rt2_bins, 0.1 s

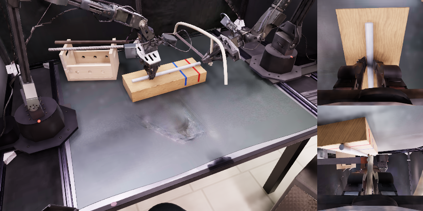R 43 -139 111, 11 93 -34, -99 15 8, 1. L 89 67 63, 0 -13 -99, 100 2 0, 13. Camera -619 305 596, 68 -26 -68, -36 -93 -1

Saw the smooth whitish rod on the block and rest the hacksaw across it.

0 127 135 124 128 128 128 255 128 128 128 128 128 128 255
